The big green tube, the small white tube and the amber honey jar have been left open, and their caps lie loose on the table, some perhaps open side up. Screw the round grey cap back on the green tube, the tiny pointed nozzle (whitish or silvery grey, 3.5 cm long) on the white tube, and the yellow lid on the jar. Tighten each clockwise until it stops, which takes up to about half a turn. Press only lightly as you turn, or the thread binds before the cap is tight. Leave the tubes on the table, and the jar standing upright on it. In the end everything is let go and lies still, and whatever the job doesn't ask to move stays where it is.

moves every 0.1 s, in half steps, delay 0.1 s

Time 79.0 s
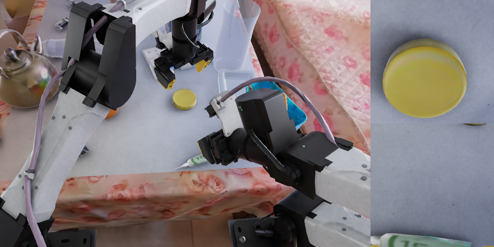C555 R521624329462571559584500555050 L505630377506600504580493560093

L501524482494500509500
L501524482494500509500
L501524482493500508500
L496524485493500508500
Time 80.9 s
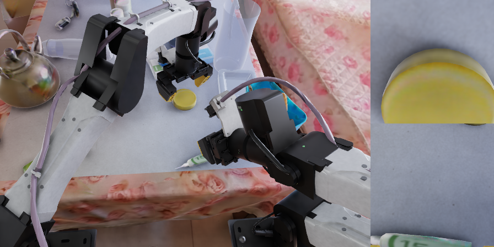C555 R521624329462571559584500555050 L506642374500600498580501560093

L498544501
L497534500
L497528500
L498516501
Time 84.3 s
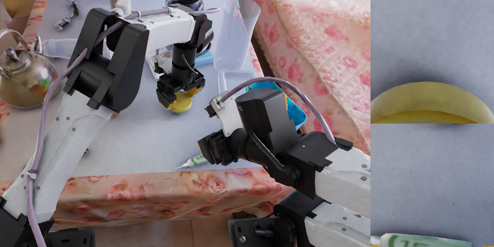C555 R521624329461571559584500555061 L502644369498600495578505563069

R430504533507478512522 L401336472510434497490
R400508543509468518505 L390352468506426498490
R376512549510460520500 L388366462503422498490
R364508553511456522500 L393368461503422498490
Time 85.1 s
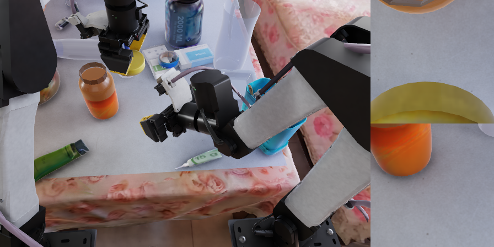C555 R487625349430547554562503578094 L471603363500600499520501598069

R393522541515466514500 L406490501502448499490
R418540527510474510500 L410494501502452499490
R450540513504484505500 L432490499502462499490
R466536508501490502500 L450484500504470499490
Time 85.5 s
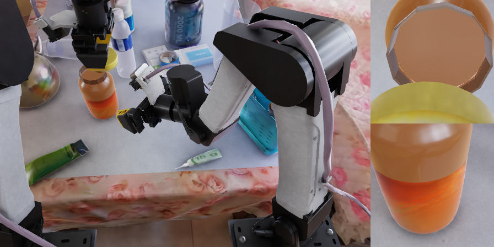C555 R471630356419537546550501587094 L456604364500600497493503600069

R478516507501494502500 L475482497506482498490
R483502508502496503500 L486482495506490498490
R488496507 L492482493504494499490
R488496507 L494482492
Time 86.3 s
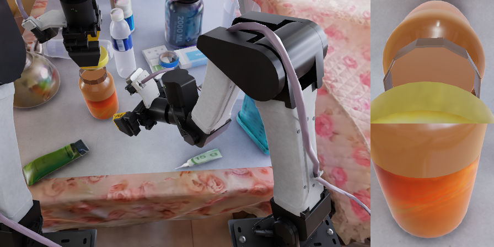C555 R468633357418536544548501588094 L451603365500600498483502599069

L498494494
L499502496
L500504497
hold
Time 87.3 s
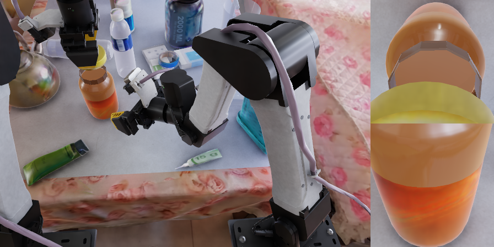C555 R466633358416533544547500589094 L451603365500600499482501598069

R468538511502500513500 L497536502
R470542513501502514500 L497534500
R468532514500502513500 L498530501
R469528516496504511500 L500528500
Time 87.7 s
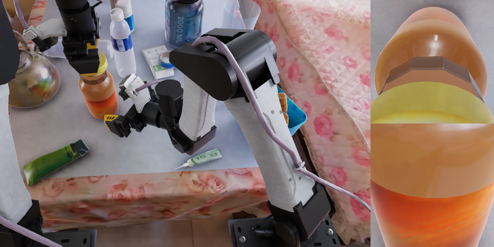C555 R460638360413523544545497589094 L450609365500600499481501598069

R472518519497504510500 L500528500
R471512522497506510500 L502526499
R474512522496506505500 L500520500
R475512519496506505500 L503516500
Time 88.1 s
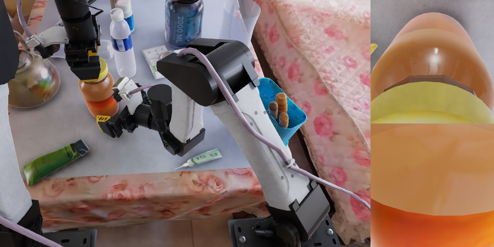C555 R454641362412517543544498590094 L450613365500600499481501598069

R483510518495506504500 L503510500
R491514514494506502500 L504504502
R498514511493506500500 L503504500
R502512509493506500500 L504504502
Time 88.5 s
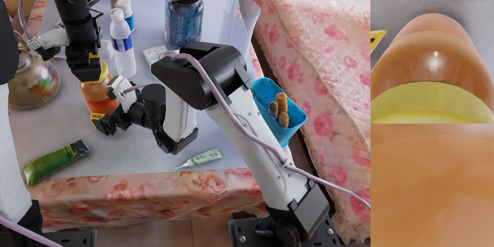C555 R450641364411514543543498590094 L450614365500600499481501598069

R505512506492506499500 L503504500
R506510505493506498500 L503504500
R506510505493506498500 L503504500
R506510505493506498500 L503504500
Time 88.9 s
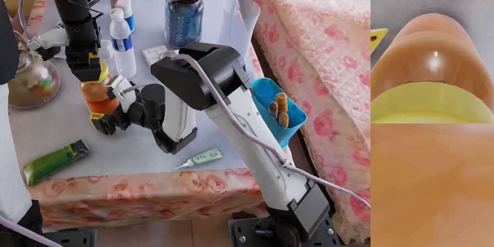C555 R450641365411514543544498590094 L450614365500600499481501598069

R505508504494506499500 L503504500
R504504502 L503504500
R503504500 L502504499
R502504499
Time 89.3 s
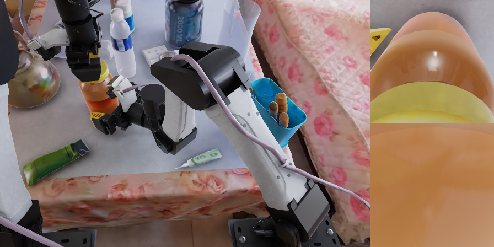C555 R450642365412515545546500589094 L450614365500600499482501598069

R502504499
hold
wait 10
R502502499500500500493
R502500499500500500493
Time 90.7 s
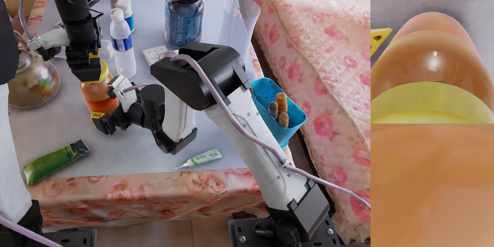C555 R450642366412516546546501589092 L450615365500600499482501598069

R502500499500500500486
R500500500500500500486
R500498500500500500486
R500498500500500500493
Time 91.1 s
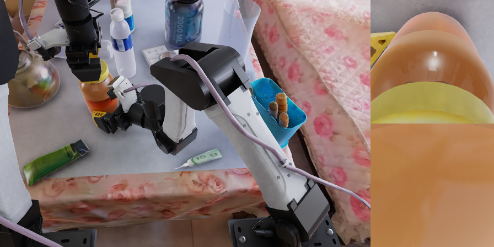C555 R451643365413516546546501589083 L450615365500600499482501598069

R500498500500500500493
R500498500500500500493
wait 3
L500502500500530500490
L500504500500560500490
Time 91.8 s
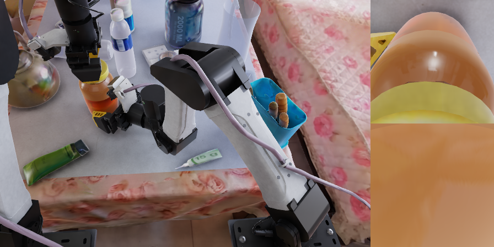C555 R451643365413516546546501589083 L450615365500600499483501599069

L500504500500586500490
L500504500500598500490
L500504500500604500490
L500504500500608500490
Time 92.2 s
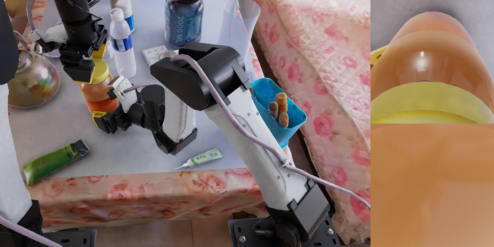C555 R451643365413516546546501589083 L450615365500600499526501597069

L500504500500608500490
L500504500498610501490
L500504500498610501490
L500506500500610500490
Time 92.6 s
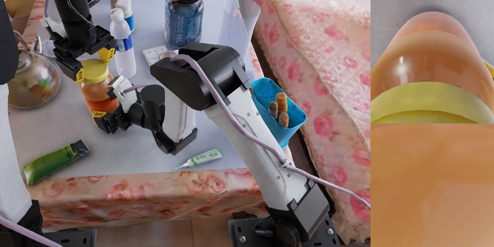C555 R450643365413516546546500589083 L449615365500600499566500576069

L500506500500608500490
L500506500498608501490
L500506500498608501490
L500508500498608501490
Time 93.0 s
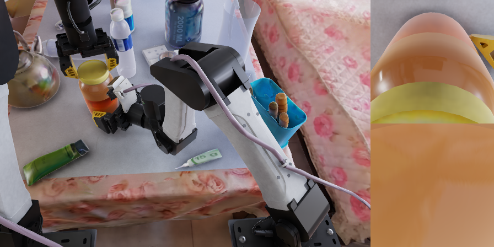C555 R450643365413516546546500589083 L449616365500600499595500532069

L500512500498608501490
L500512500498608501490
L500514500498608501490
L499512498497608502490
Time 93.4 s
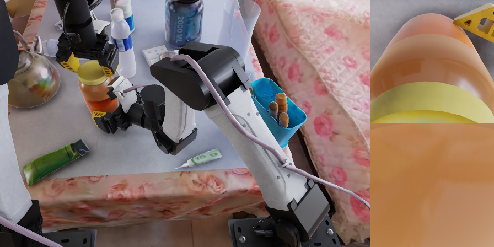C555 R450643365413516546546500589083 L449616365501600499598499481069

L499512498497608502490
L499510498497610502490
L499508498497610502490
L499510498497612502490
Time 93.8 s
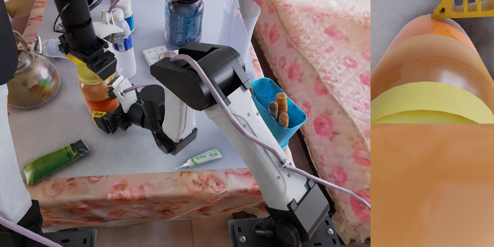C555 R450643365413516546547501588083 L449616366500600500577500436069

L500512497497612502490
L500508497497614502490
L500506497497616502490
L500500500500500500490
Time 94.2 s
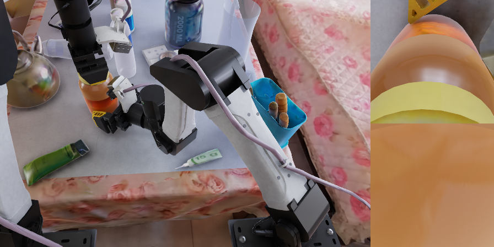C555 R451643366414517548549501587083 L449616367501600501542500409069

R493500490501490502490 L500500500500500500490
R492500486501486502490
R490500487501488502490 L496500495
R492500489501490502490 L496500495
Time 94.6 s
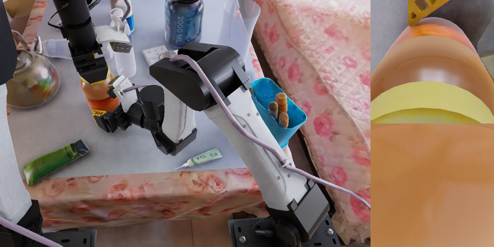C555 R451643366415517549550500587083 L450616367503600501541500409069

R490500487501490502490 L496500495498516504490
R490500487501490502490 L496500495498530504490
R492500489501492502490 L495500496501542504490
R490500487501492502490 L495500496501554504490
R492500489501492502490 L500500500500500500490
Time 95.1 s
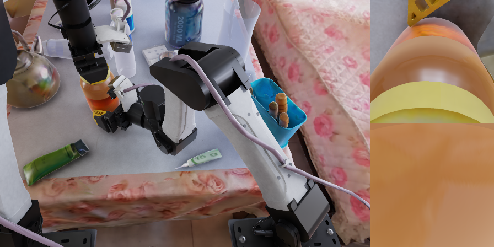C555 R451643366414517549550500587083 L450616367503600501541500409069

R493500490501492502490
R493500490501492502490
R494500495
R494500495 L497500500501506502490
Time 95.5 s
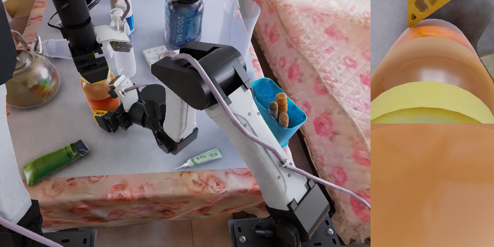C555 R451643366413517547548501588083 L450616367504600501543500410069

R494500495 L497500500500506503490
R495500496 L497500500500506503521
R495500496 L498500501500506503521
R495500496 L497500502501506502514
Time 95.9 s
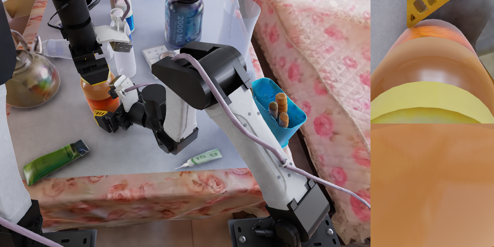C555 R451643365412516545546501589083 L450616367504600501542500409082

R499500506
R501500512500510500490
R502500513500510500490
R502500513500510500490 L500490500
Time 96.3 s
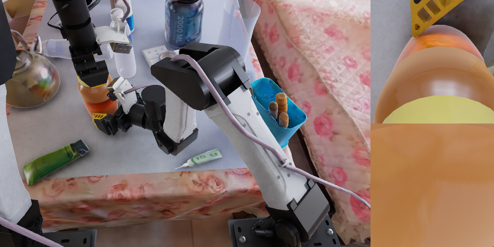C555 R450643364411516543543500590083 L450616367503600502539500408089

R504500515500508500490 L500484500
R505500514500508500490 L500466500
R504500512500506500490 L501448502
R506500511 L502432499
